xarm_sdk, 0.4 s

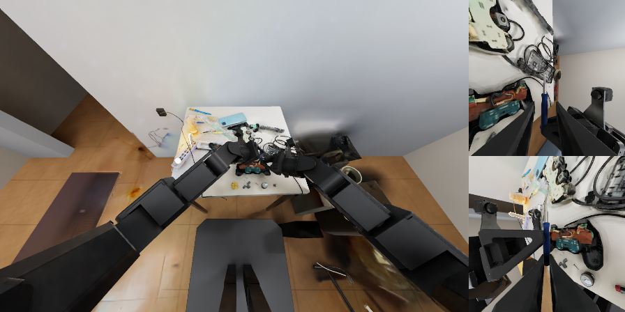R 460 -87 113, 40 72 -58, -3 -62 -79, 8. L 498 -75 115, 31 -76 -57, -1 -60 80, 34. Base. Camera 219 26 583, 50 1 -87, 1 -100 -1
right.set_servo_cartesian([459.7, -86.6, 112.5, -126.2, -12.9, -19.7])
right.set_gripper_position(69)
left.set_servo_cartesian([497.7, -74.8, 114.9, 125.6, -11.1, 14.0])
left.set_gripper_position(290)
base.move(0.0, 0.0, 0.0)

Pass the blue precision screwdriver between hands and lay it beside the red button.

right.set_gripper_position(14)
left.set_servo_cartesian([502.1, -74.9, 114.5, 126.1, -11.9, 13.9])
left.set_gripper_position(289)
